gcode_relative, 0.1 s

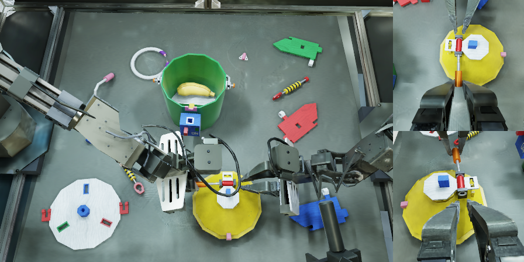R -124 -86 75, 1 87 -50, 100 0 0, 9. L -130 18 85, 5 -48 -87, -100 -8 -1, 11. Camera -374 3 836, 44 2 -90, 3 -100 -1

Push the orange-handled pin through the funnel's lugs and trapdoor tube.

T1 G91 G1 X-0.1 Y4.3 Z0.6 A0.0 B0.0 C0.0 S7.7
T2 G91 G1 X0.0 Y-0.7 Z0.2 A0.0 B0.0 C0.0 S0.0
